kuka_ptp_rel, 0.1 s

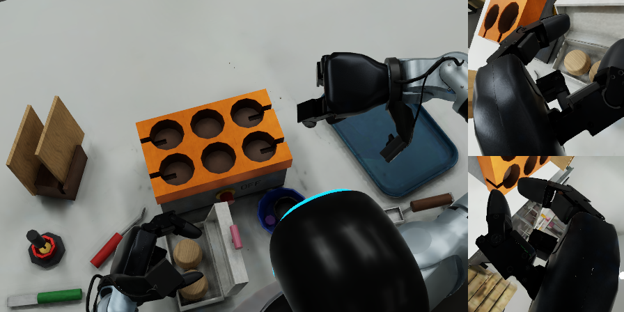R joints -64 -91 59 2 -17 -52 -15, 270 -146 196, 35 20 -91, 8 97 24, 19, tips 13 74 130, 13 96 130, -36 41 63. L joints 19 22 12 -40 5 15 -44, 174 96 108, -23 -84 -48, -94 32 -12, 49, tips 1 -58 132, 1 -113 133, -41 -45 60. Camera -69 135 950, 40 -17 -90, -39 -92 0

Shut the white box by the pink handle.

R: GRIP(23.6)
L: PTP_REL {A1 0.42, A2 -2.38, A3 -2.15, A4 -1.67, A5 0.40, A6 3.88, A7 1.95}
L: GRIP(55.4)
